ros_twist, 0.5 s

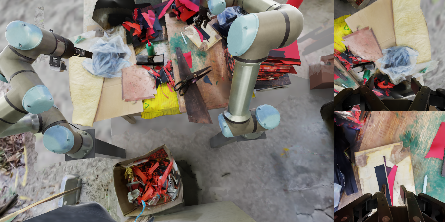R 640 -301 81, -4 0 -100, -33 94 1, 34. L 345 320 339, 40 -12 -91, 35 94 3, 80. Camera -164 -9 1043, 28 -2 -96, -11 -99 -1

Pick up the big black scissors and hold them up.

right_twist: {linear: {x: -0.030, y: 0.037, z: 0.106}, angular: {x: -0.02, y: 0.16, z: -0.32}}
right_gripper: {position: 0.042}
left_twist: {linear: {x: -0.031, y: -0.263, z: -0.091}, angular: {x: 0.03, y: 0.06, z: -0.45}}
left_gripper: {position: 0.076}
